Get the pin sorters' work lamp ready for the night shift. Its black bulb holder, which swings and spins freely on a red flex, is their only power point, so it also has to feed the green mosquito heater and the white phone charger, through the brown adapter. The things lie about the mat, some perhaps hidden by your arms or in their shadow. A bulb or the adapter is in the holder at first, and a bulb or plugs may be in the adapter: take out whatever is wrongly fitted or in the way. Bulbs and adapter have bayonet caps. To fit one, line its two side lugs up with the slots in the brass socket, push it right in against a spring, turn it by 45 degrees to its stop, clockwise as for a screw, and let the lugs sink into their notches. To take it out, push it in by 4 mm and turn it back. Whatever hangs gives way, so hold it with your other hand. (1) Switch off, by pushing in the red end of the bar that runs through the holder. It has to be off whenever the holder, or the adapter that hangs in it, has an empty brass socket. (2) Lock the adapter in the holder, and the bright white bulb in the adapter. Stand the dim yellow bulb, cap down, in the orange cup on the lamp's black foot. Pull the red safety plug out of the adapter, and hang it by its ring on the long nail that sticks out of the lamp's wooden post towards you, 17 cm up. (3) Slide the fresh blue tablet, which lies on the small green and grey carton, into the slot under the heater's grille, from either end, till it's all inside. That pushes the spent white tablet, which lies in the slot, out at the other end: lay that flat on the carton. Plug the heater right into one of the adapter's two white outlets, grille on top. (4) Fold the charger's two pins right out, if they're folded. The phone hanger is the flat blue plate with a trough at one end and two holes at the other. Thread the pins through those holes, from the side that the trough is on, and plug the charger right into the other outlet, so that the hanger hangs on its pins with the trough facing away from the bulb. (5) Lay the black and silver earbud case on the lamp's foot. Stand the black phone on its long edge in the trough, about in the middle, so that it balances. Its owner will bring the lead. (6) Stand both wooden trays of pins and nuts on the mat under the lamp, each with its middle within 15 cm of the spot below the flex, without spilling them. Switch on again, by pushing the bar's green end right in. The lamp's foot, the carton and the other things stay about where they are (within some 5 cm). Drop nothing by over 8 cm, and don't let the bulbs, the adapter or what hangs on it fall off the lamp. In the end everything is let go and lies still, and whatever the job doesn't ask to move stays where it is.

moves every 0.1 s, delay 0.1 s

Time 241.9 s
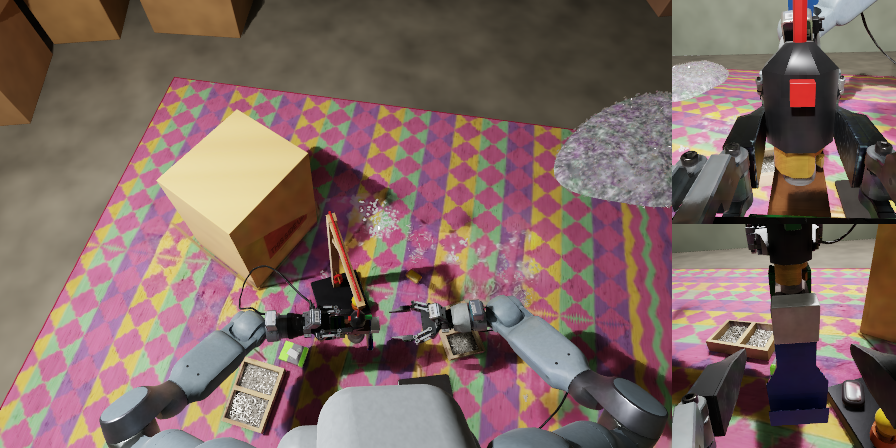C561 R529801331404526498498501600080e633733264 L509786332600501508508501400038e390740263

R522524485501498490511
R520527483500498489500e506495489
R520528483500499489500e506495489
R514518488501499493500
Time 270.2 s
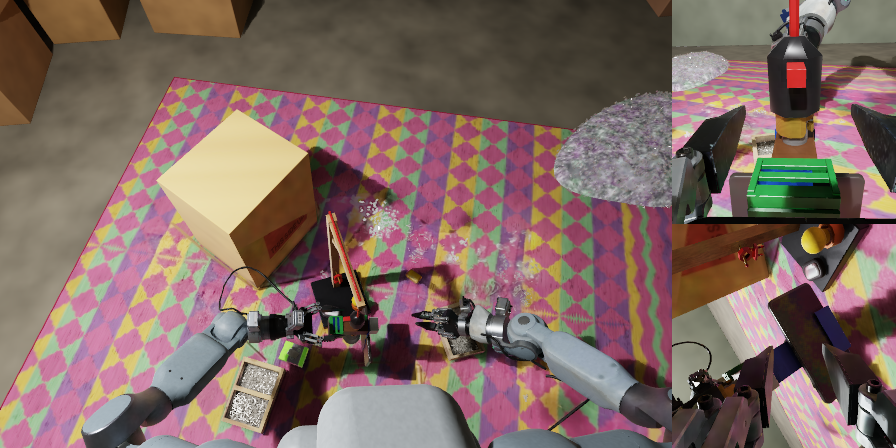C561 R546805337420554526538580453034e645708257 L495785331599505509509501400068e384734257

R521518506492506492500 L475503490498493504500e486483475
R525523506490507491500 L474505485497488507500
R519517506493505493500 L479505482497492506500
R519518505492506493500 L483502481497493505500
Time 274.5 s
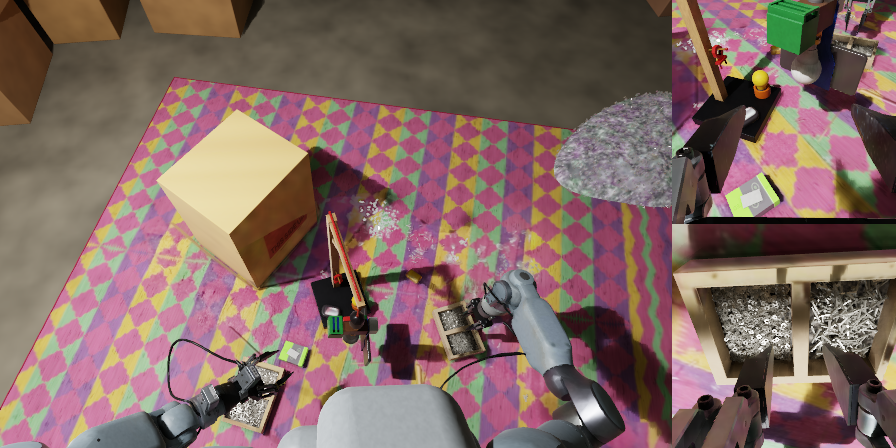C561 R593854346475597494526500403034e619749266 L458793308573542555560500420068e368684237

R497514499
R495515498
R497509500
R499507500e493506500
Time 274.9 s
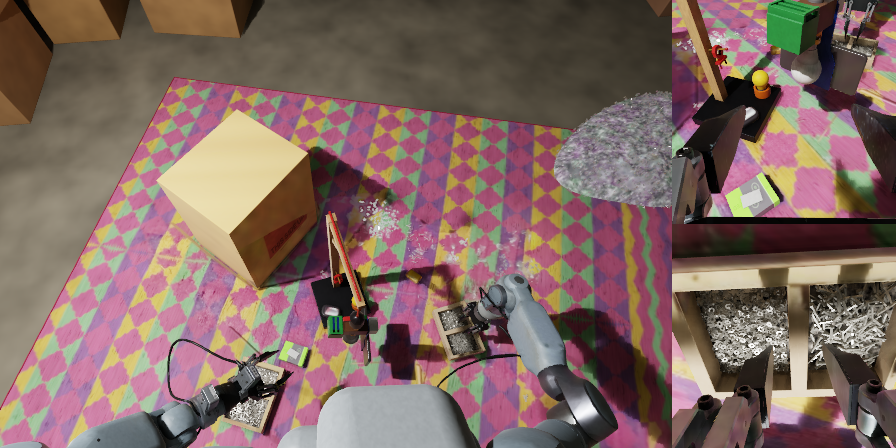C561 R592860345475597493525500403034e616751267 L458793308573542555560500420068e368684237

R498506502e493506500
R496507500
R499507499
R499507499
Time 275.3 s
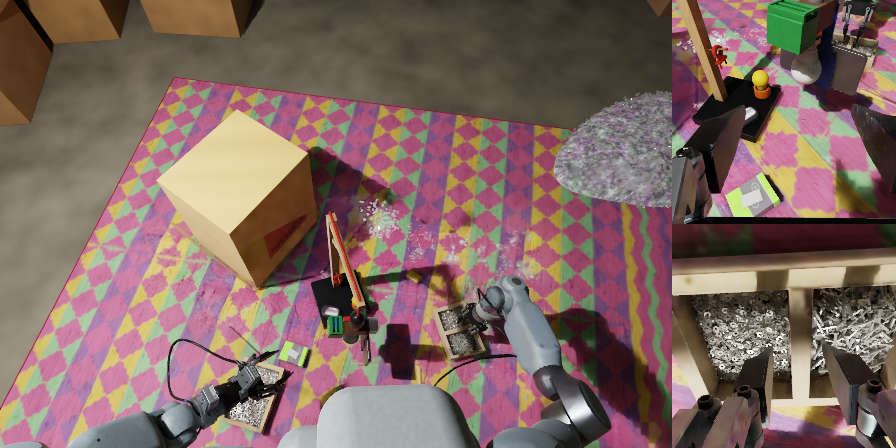C561 R591862345475597493526500403034e614753267 L458793308573542555560500420068e368684237

R498507499
R497506499
R498503500
hold
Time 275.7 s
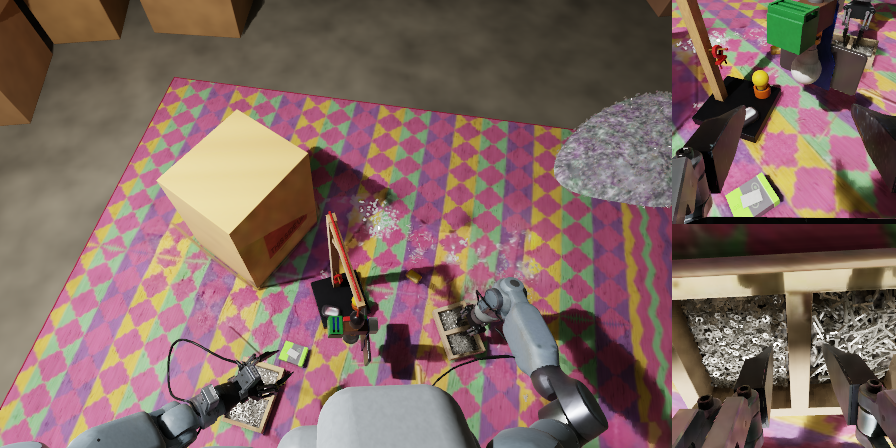C561 R591865345475597493525500403034e613753267 L458793308573542555560500420068e368684237

R500500502500500500465
R500500502500500500465
R500499502500500500476
R499499501500500500487
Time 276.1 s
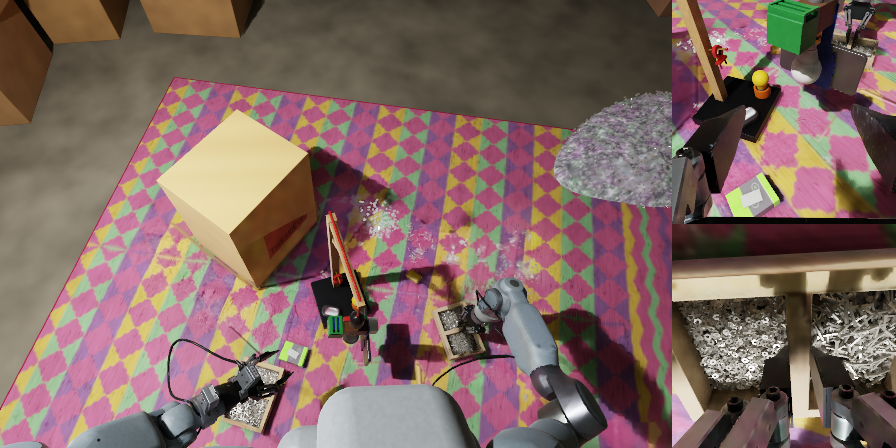C561 R591865345475597493525500403014e613754267 L458793308573542555560500420068e368684237

R499499501500500500487
R499499502500500500487
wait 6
R486487500501503500490
R474475498501505500490
R462479498501505501490
R461491499501506501490
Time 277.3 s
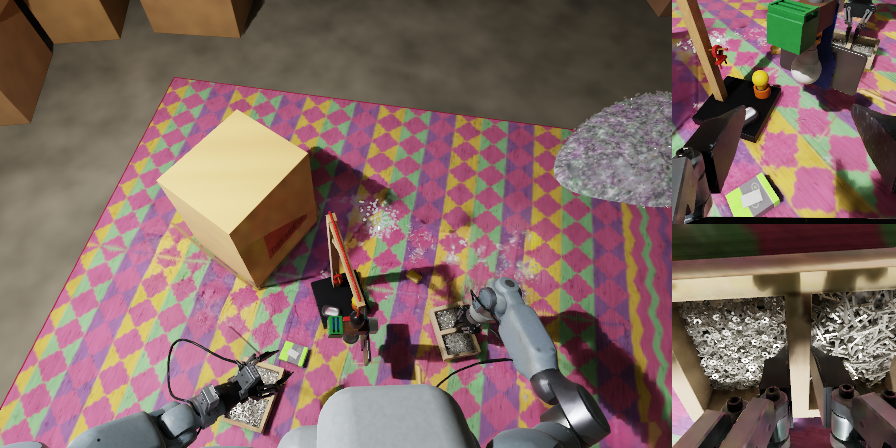C561 R585860344476597494520499402014e614754265 L458793308573542555560500420068e368684237

R467498497501505501490
R468499496501505501490
R466498498501507501490
R466498498501505501490
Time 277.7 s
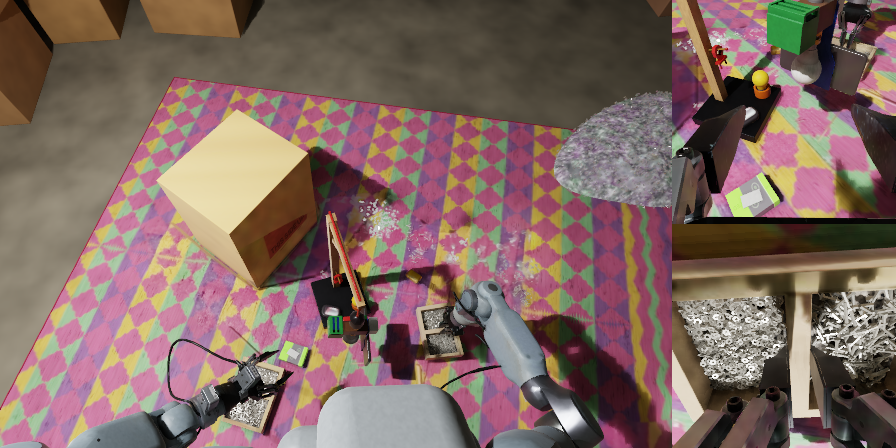C561 R572860343475597497511499401014e611757262 L458793308573542555560500420068e368684237

R466498498501505501490
R466498497501506500490
R467498496500505501490
R465498497500505502490
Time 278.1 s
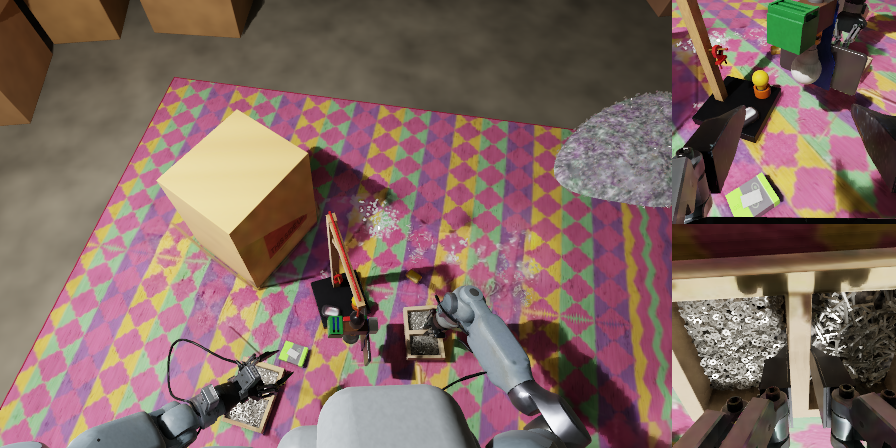C561 R559860342475597499502499400014e606761260 L458793308573542555560500420068e368684237

R466499498501507501490
R467499497501505501490
R469498496501504501490
R476499498501504500490
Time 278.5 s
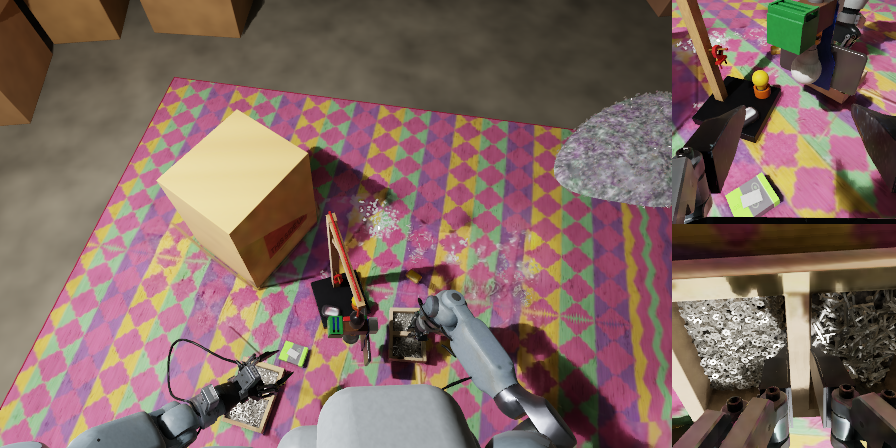C561 R547861340474597501493500400014e600764259 L458793308573542555560500420068e368684237

R477499498500503501490
R480499498500503501490
R485499499
R491499500
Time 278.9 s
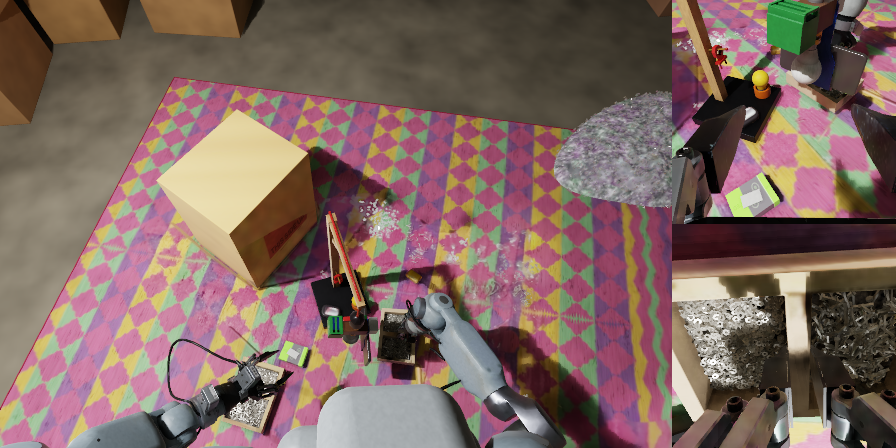C561 R539861340475597503488499401014e596767258 L458793308573542555560500420068e368684237

R494501500501501501490
R496504501
R497506500
R498506500
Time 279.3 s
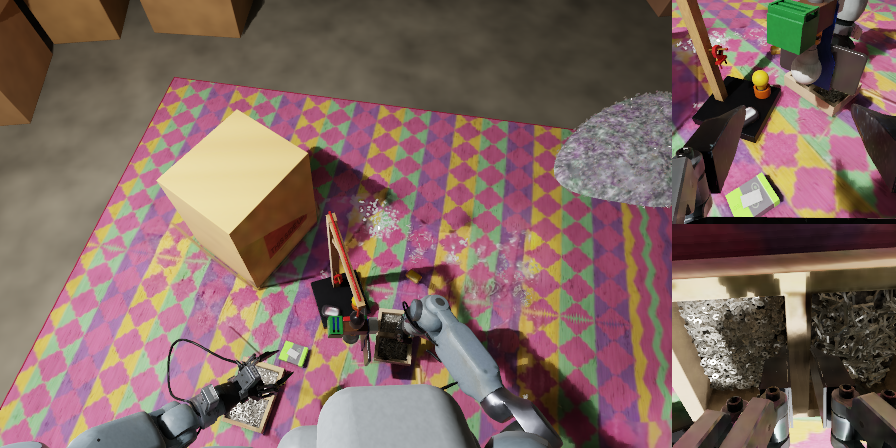C561 R537862340474597504487500401014e594767258 L458793308573542555560500420068e368684237

R498506500
R498505500
R498502500
hold
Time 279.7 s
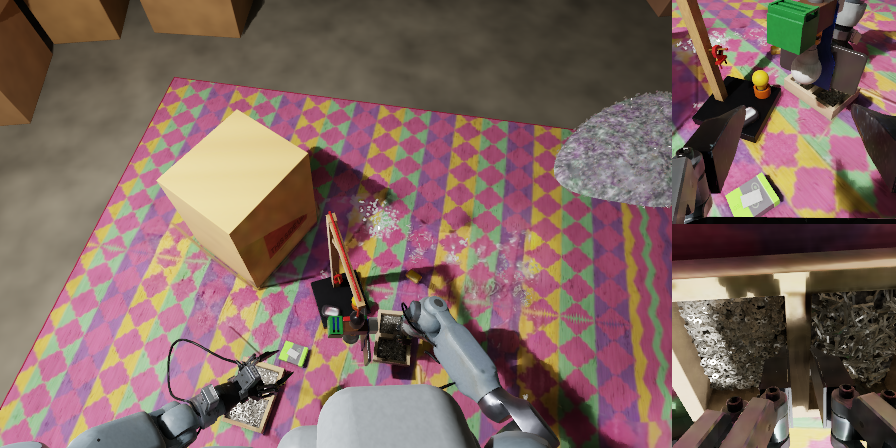C561 R536865339474597504487500401014e593768258 L458793308573542555560500420068e368684237

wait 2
R499499501500500500514
R499500501500500500514
R499500501500500500512
hold
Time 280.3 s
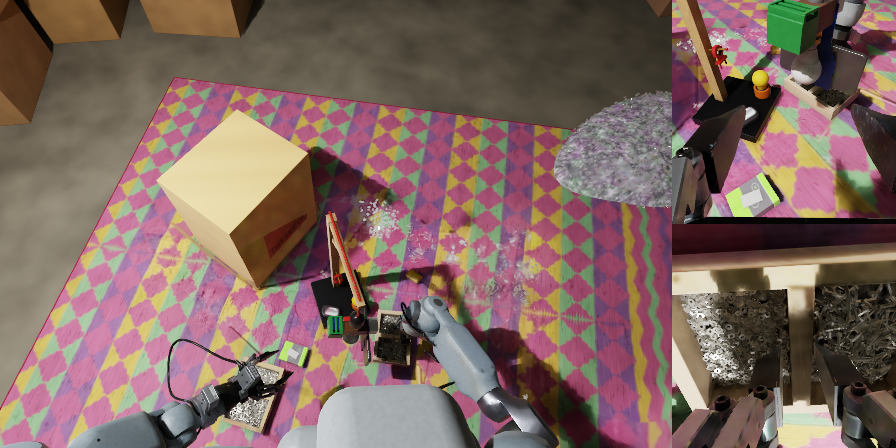C561 R536865340474596504487500401024e593768258 L458793308573542555560500420068e368684237

R502501499
R502501498
R502501499
R502501499
R502501498
R502501498
R502501499
R502501498
R502502498
R502502498
R502502498
R502502498
R502502498
R502501498
R502501499
R502501499
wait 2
R504486499 L491511497499505505467
R506471498 L483521495498509509467
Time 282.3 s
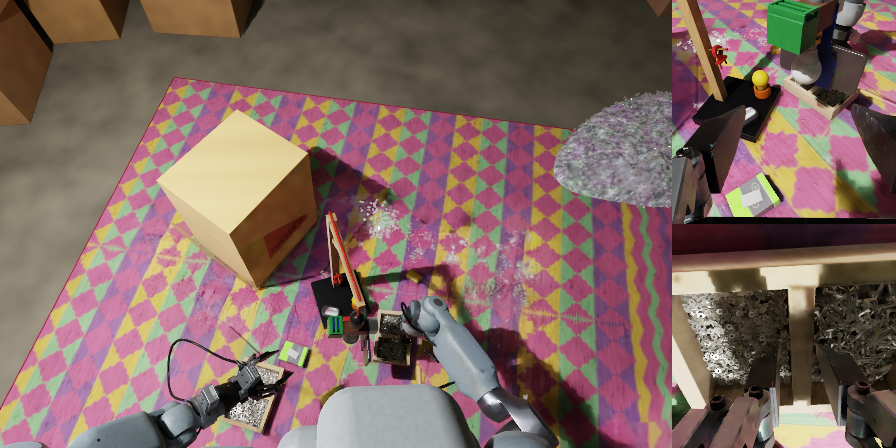C561 R536864340474597503487500401026e594768258 L458794307573543553559500419063e368684237

R504470502 L481519499499508509476
R506471500 L482518500499508509493
R511469497 L482522498499510510500
R512472499 L483519500499508509500
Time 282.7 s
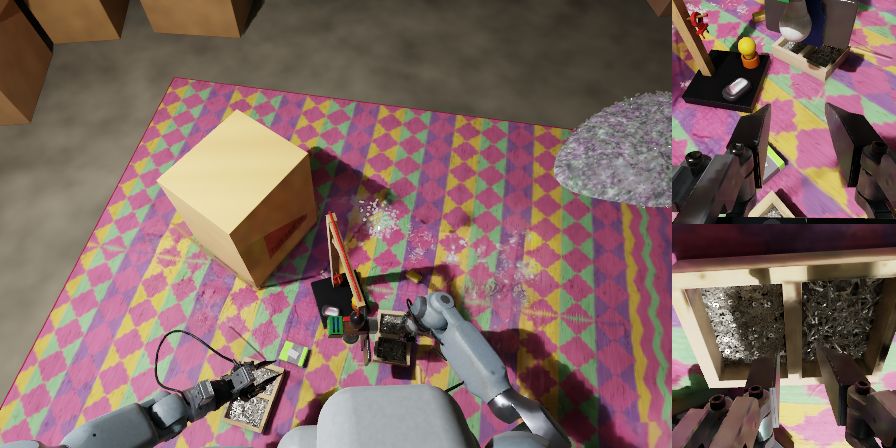C561 R540853339475597503487500401026e599765257 L451802305573554542548505412035e368684237

R513473498 L485517500499507508500
R517472494 L486518499499508508500
R522470495 L485520499499508509500
R521470495 L486520499499509509500
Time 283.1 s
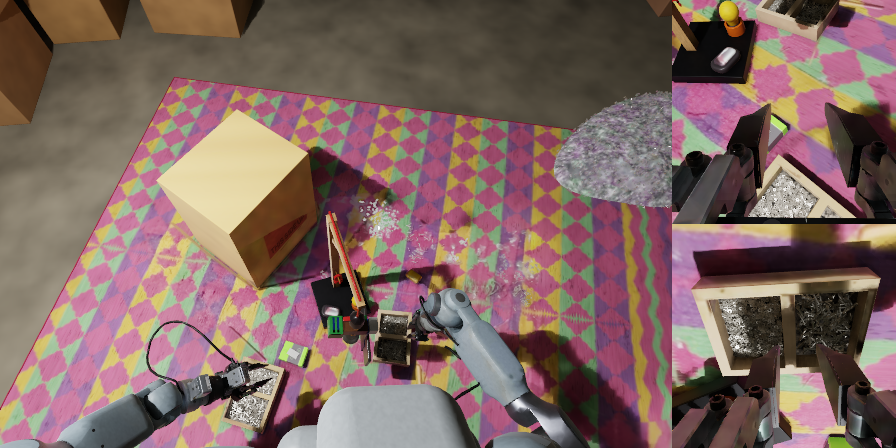C561 R547842337475597503487500401026e607761255 L445810304570564533536508407035e368686237

R521470495 L486519499499509509500
R521470495 L486519501499508509500
R512482497 L484524499498510511500
R502493499e509492501 L483528498498512512500
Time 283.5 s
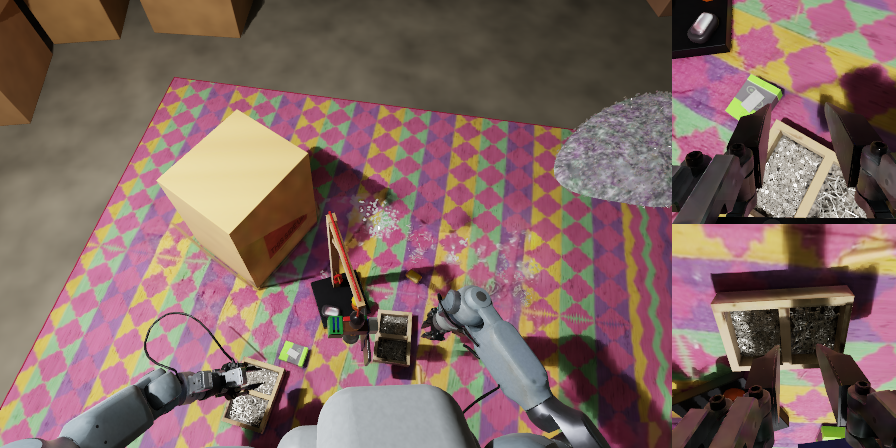C561 R555831335475597504487500401026e615757252 L438819302564574522522510403035e368691237

R497499498e506494503 L482529500498513512500
L482529500498513513500
R498498501 L482529501499513513500
R498498501 L484528500499513513500
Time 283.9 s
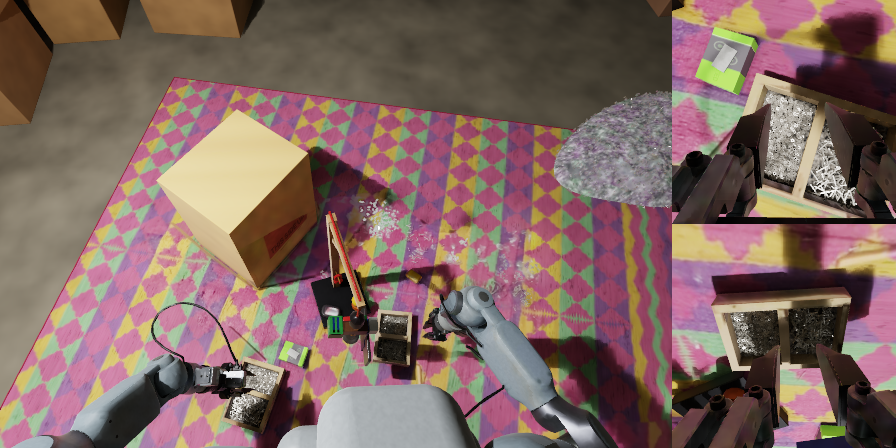C561 R556831334474597503486500401026e617755252 L431831300551586508501509400035e369700238

R499498502 L492516501499507507500
L494514501499506506500
L490519498498508508500
L493519499498508507500
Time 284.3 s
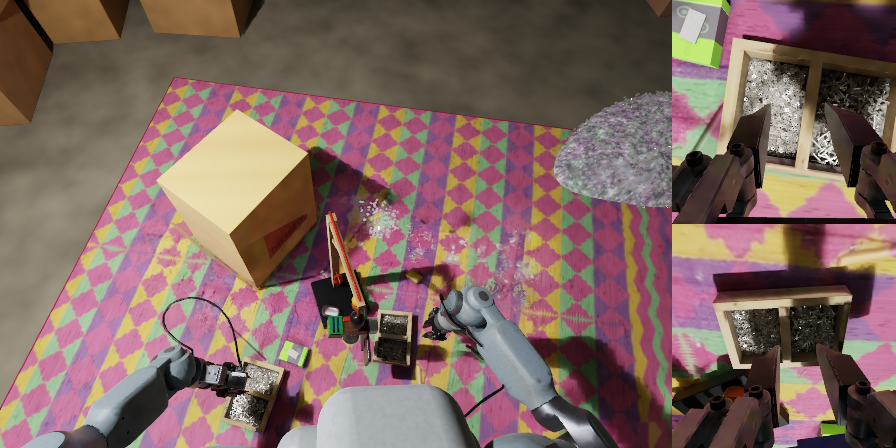C561 R555831335474597504487500401026e617755252 L425840299540592500486506401035e370707240

L497510501500504504500
L497508501500503504500e501504507
L496509499499504504500
L497509499499504504500
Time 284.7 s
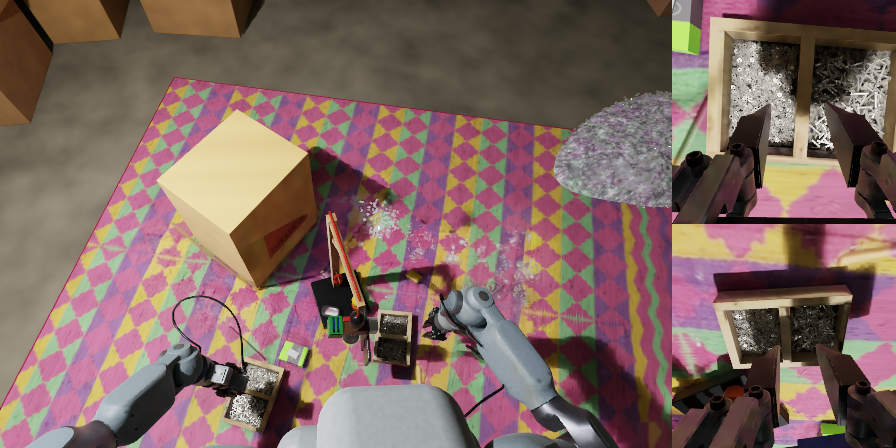C561 R555830335474597504487500401026e617755252 L423844299533594496479504402035e371711242

L497508500499504503500
L499507499499503503500
L498507500500503503500
L499506499500503502500
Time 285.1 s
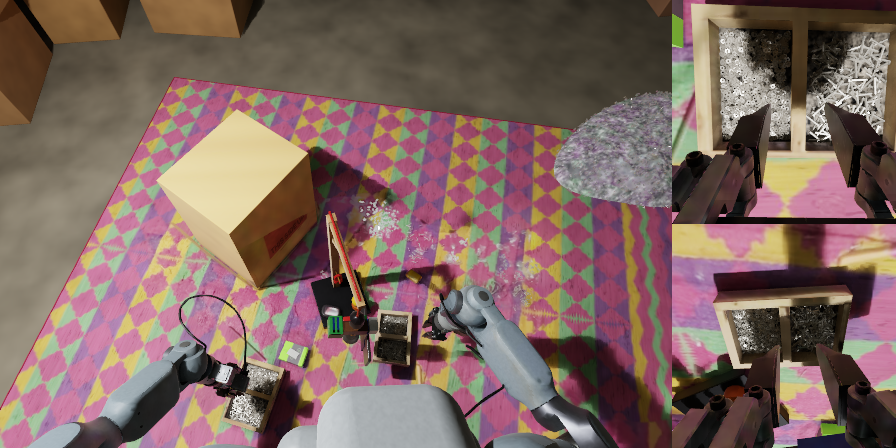C561 R555830335474597504487500401026e617755252 L421848299528596494474501403035e372714244

L499506500499503502500
L499504500
L501502501
hold
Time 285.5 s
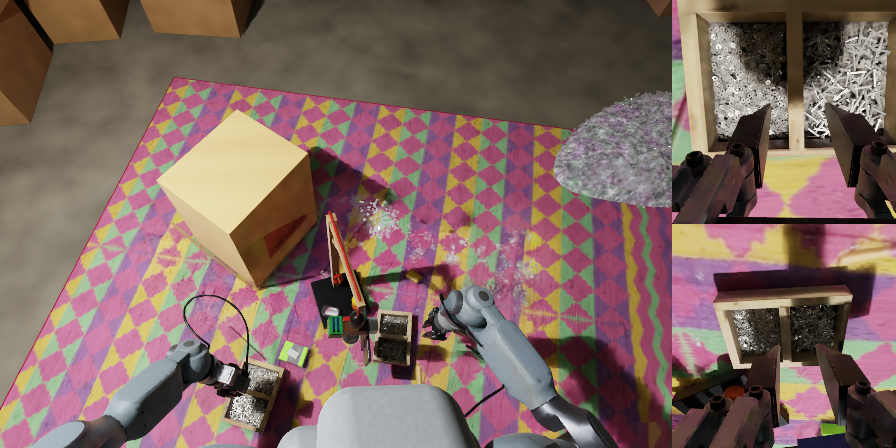C561 R555830335474597504487500401026e617755252 L420849298525596492472500404035e373716245

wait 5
L505511498
L510520497500499500500
L512523495
L508519494
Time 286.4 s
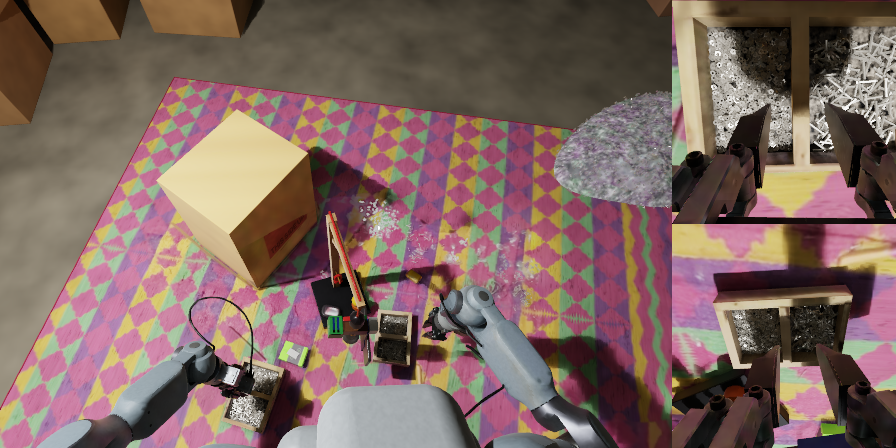C561 R555830335474597504487500401026e617755252 L423854298525596493472500404035e374719245

L504512496
L502510497
L502510498
L502509497
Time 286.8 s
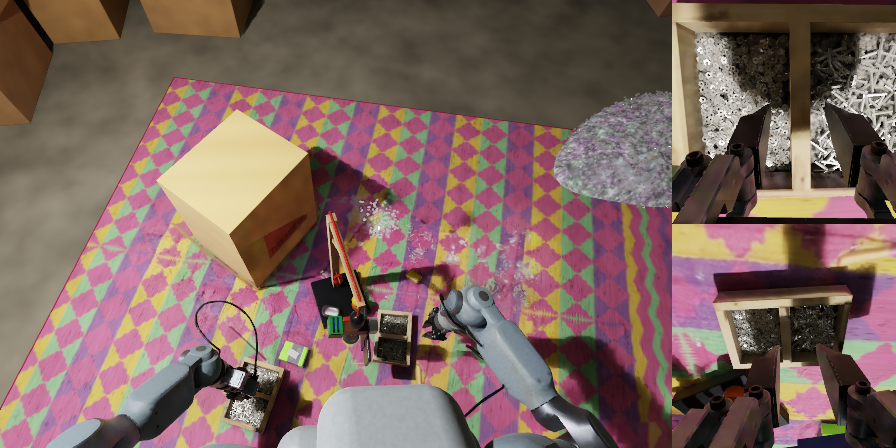C561 R555830335474597504487500401026e617755252 L425859297525597493472500404035e376723246

L502508497
L502508498
L503508498
L502508498
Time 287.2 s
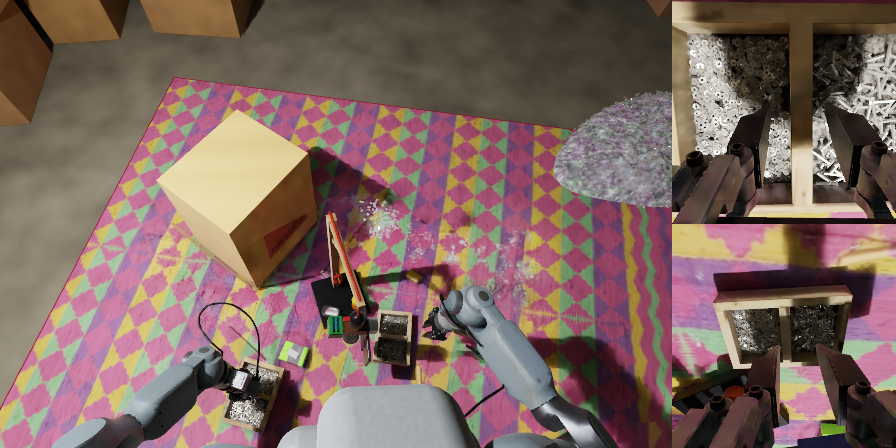C561 R555830335474597504487500401026e617755252 L426862297525597493472500404035e377725247

L501505498
L500502498
L500501498500499500465
L500501498500499500465
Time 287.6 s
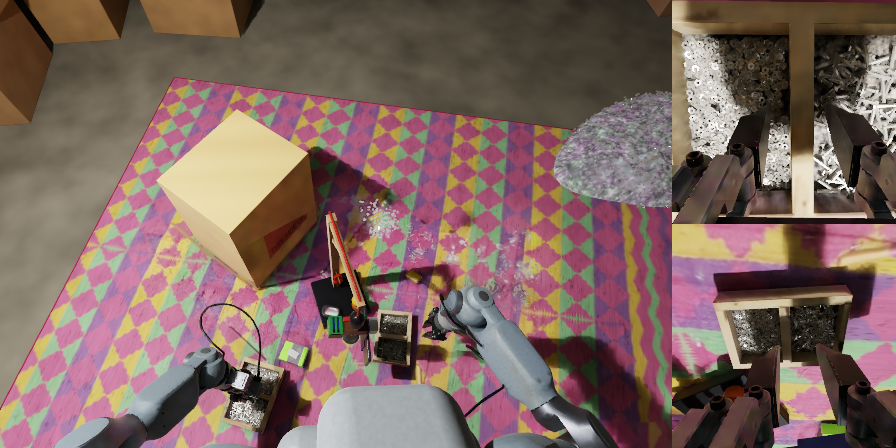C561 R555830335474597504487500401026e617755252 L426864297525597493472500404029e378727247

L500500499500500500477
L500499500500500500487
L500499500500500500487
L501499500500500500487
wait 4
L512484499500497499490
L523469498500494499490
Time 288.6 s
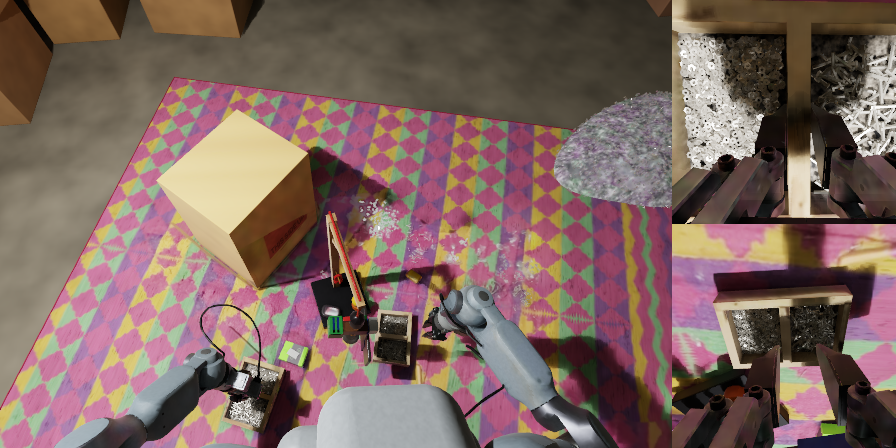C561 R555830335474597504487500401026e617755252 L426863296525597493474500403014e377726247

L535471499501493498490
L540482500501493498490
L534490497500494498490
L534491498500494498490
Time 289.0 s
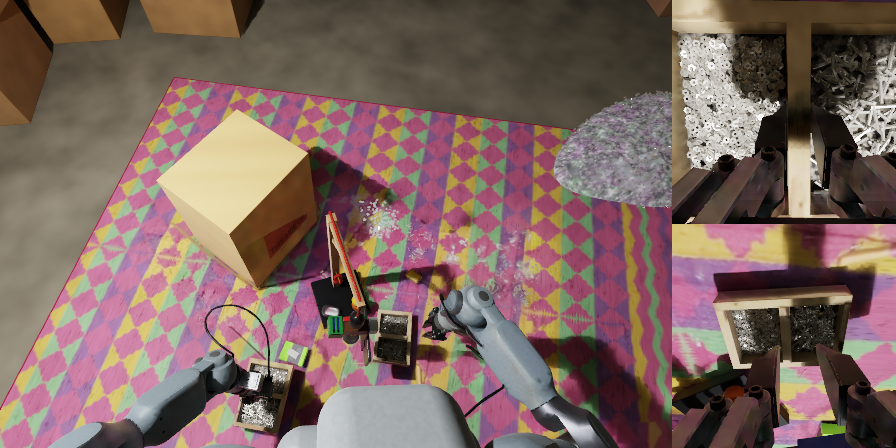C561 R555830335474597504487500401026e617755252 L438855295526597495484499401014e376723245

L536490500501492498490
L534491500501494497490
L536492500500494498490
L536493503500492499490
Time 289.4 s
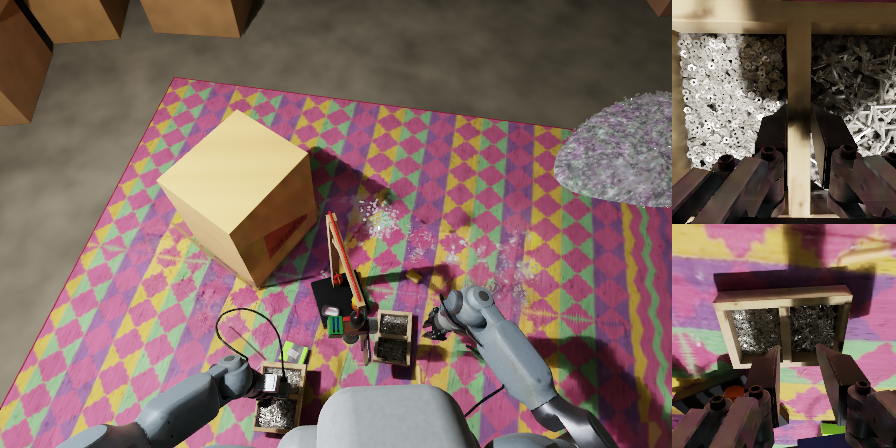C561 R555830335474597504487500401026e617755252 L449853293527596498494499400014e377726244

L536492503501494498490e506511506
L535495504501494498490e508513508
L535498507500494499490
L535497508500495498490
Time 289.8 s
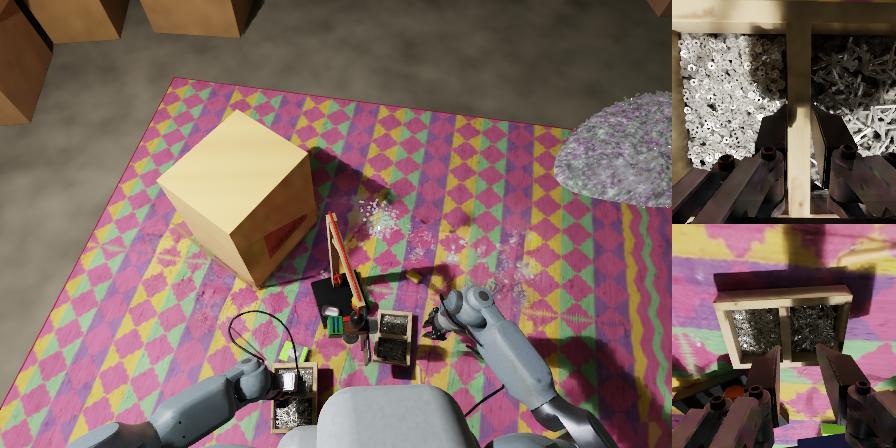C561 R555830335474597504487500401026e617755252 L462852294527596501504499400014e380732246

L534499510501495499490
L533504513501494500490
L532503513501496499490
L529506515501496500490
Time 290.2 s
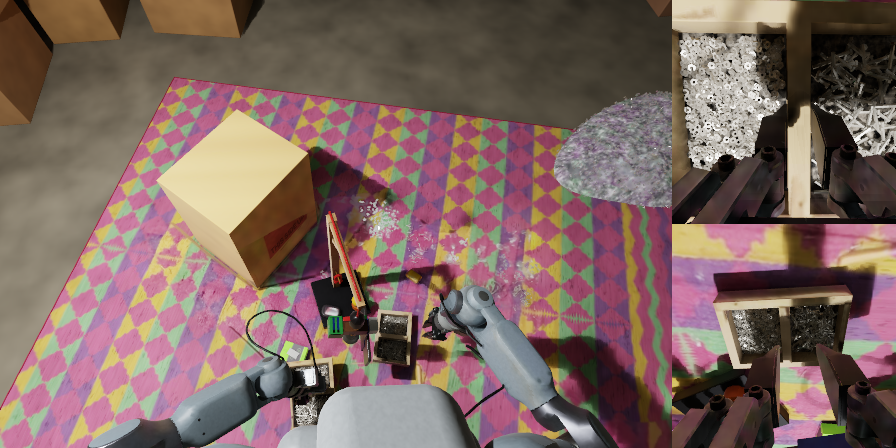C561 R555830335474597504487500401026e617755252 L475853296528596502511499401014e387742248

L528509519501495501490
L528508517500496500490
L523508513500496501490e559553451
L520509509499493500490e551539464
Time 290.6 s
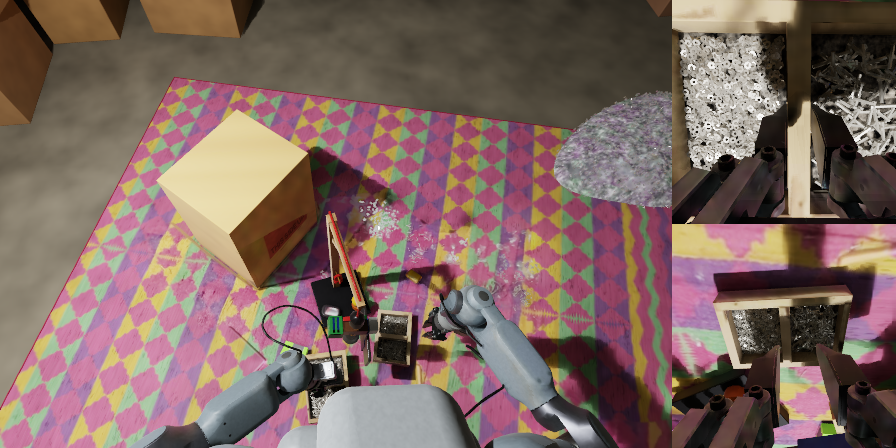C561 R555830335474597504487500401026e617755252 L485856303526597505514501401014e400755244

L518508507498494499490
L513505510500497499490
L511504510501498500490
L507502506e518509494
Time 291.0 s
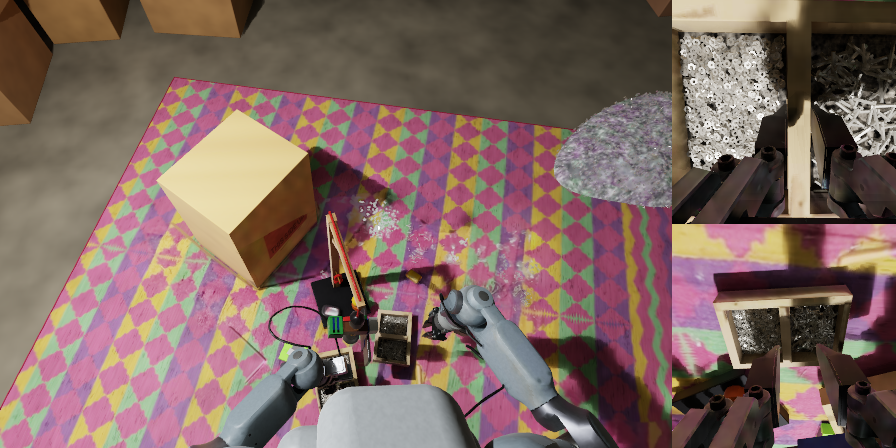C561 R555830335474597504487500401026e617755252 L491859305525597505520500402014e414765235

L506503503
L504505501
L502507502
L502506503e518507489
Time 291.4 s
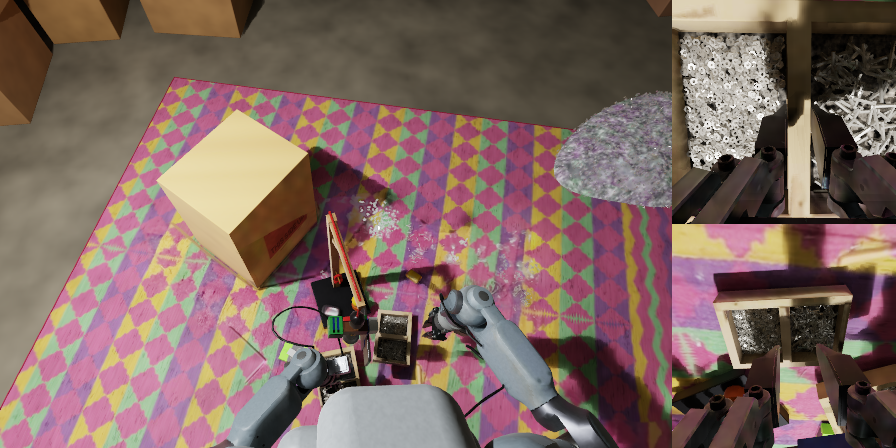C561 R555830335474597504487500401026e617755252 L493861305525597505520500402014e419767233

L503506503e522508487
L504505501
L502502501
L501500502
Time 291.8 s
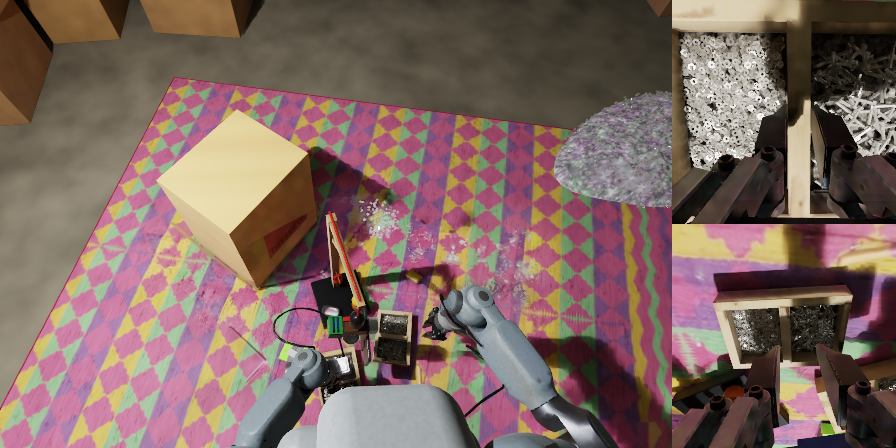C561 R555830335474597504487500401026e617755252 L493864306525597505520500402014e424769230

L501499502e505502497
L501499502
L501499502
L501499502
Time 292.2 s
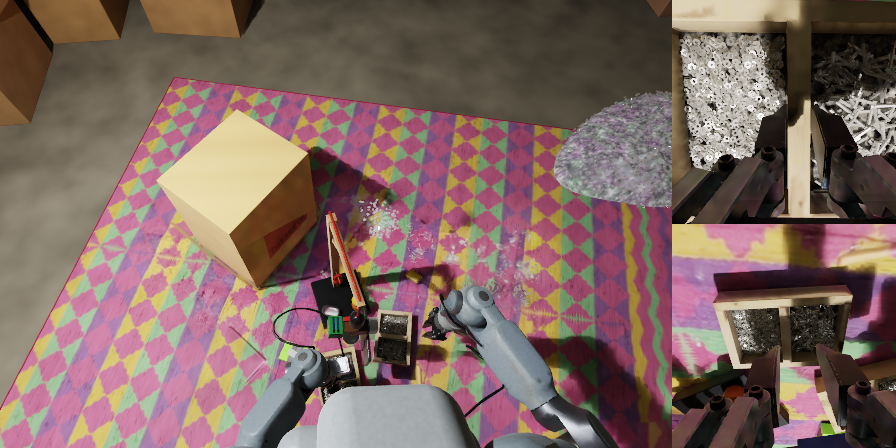C561 R555830335474597504487500401026e617755252 L493864306525597505520500402014e425769230

L501499502
L501499502
hold
L501500501500499499514
L501500501500499500514
L500500500500500500512
L499501498
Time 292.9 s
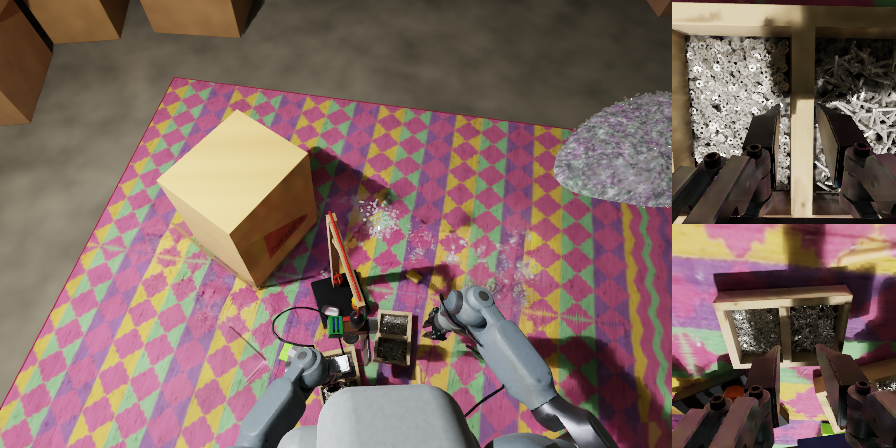C561 R555830335474597504487500401026e617755252 L494863307526596506521501402025e425770230

L499502497
L498502497
L498502497
L498502497
L498502497
L498502497
L498502497
L499502498
L499501498
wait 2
L496483498
L493465498
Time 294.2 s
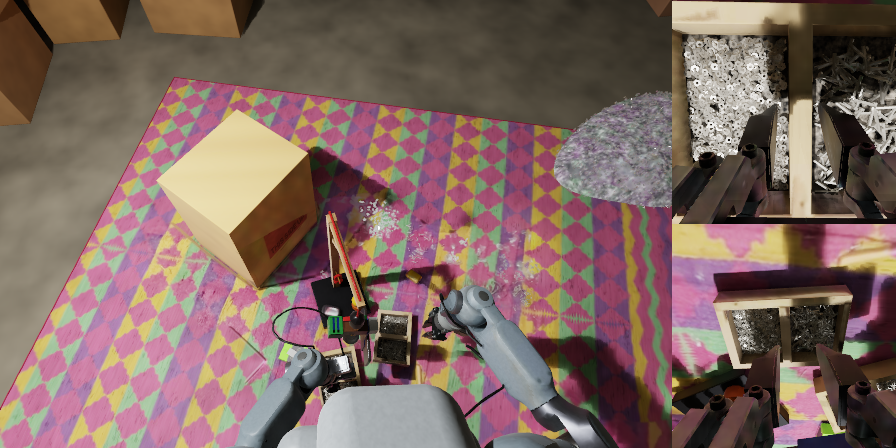C561 R555830335474597504487500401026e617755252 L493863306526597506521500402026e424769229

L485457502
L477459503e487492488
L464464503e484490484
L457467503
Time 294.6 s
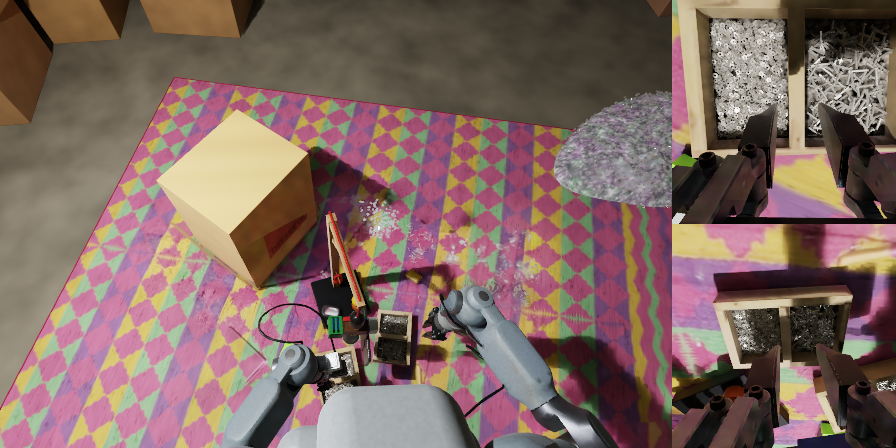C561 R555830335474597504487500401026e617755252 L486848305526597505520500402026e417765227

L451469504
L452470503
L452470503
L451470503
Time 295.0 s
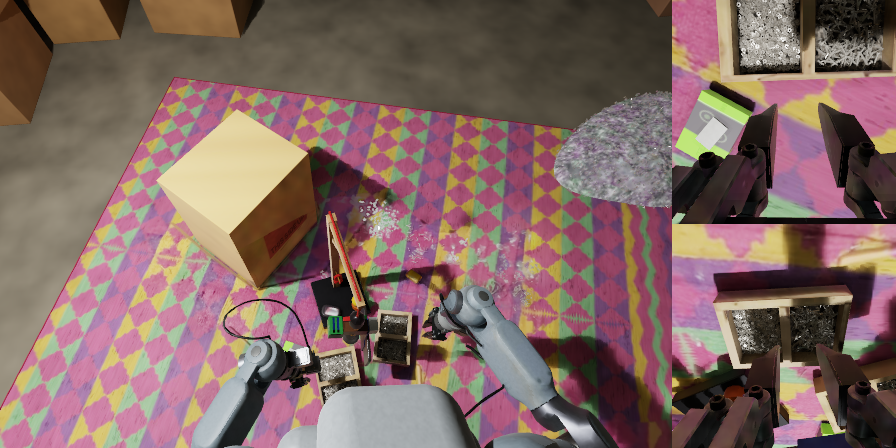C561 R555830335474597504487500401026e617755252 L467836306526596505520500402026e406758223

L470482503
L489494502e490492501
Le495496503
hold
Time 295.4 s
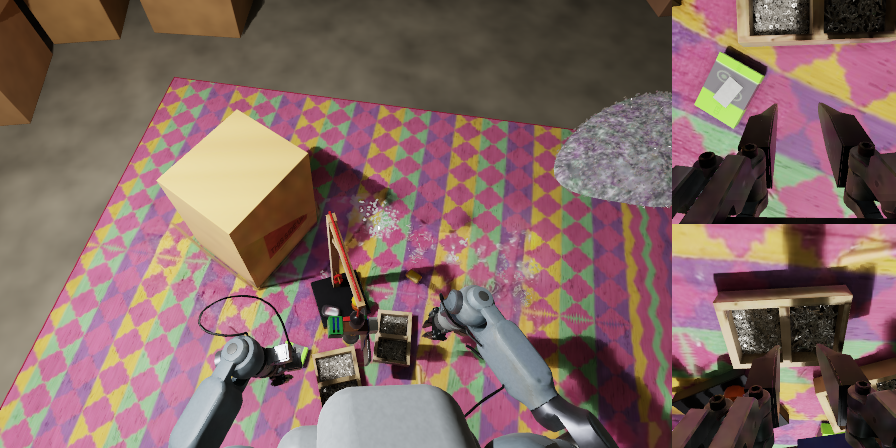C561 R555830335474597504487500401026e617755252 L458830306526596506521500402026e399753221

L500499502
L500499502
hold
hold
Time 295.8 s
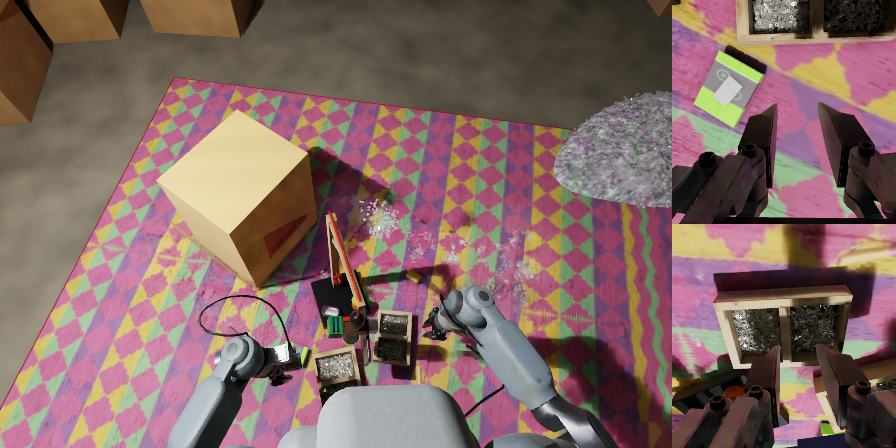C561 R555830335474597504487500401026e617755252 L457830306526596506521500402026e399752221

hold
hold
hold
hold
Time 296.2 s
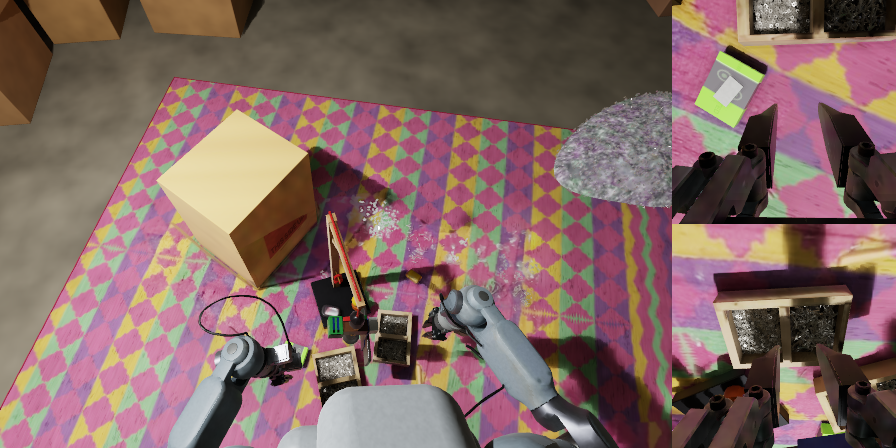C561 R555830335474597504487500401026e617755252 L457830307526596506521500402026e399752221

hold
hold
hold
hold
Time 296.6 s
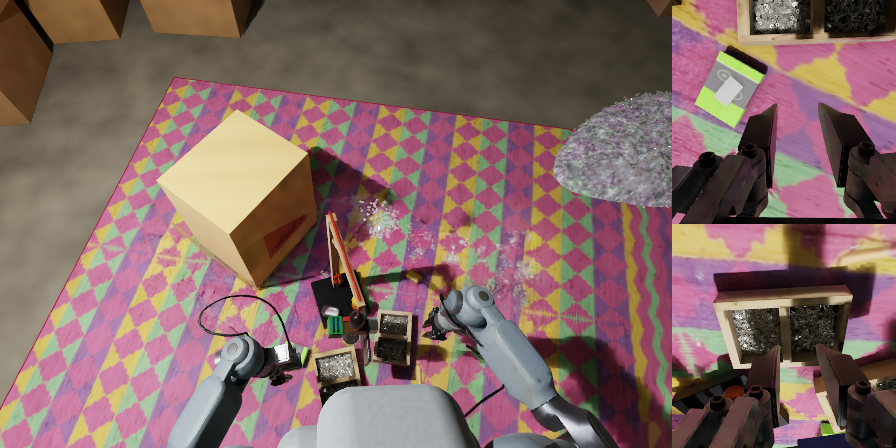C561 R555830335474597504487500401026e617755252 L457830307526596506521500402026e399752221

hold
hold
hold
hold
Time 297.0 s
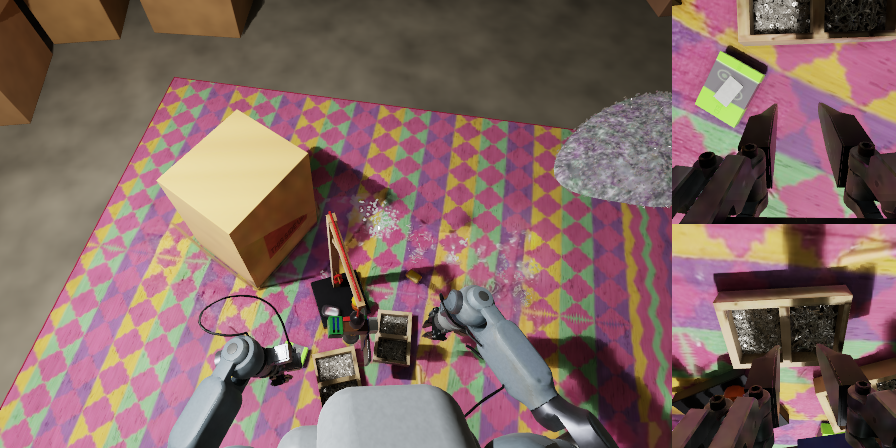C561 R555830335474597504487500401026e617755252 L457830307526596506521500402026e399752221

done
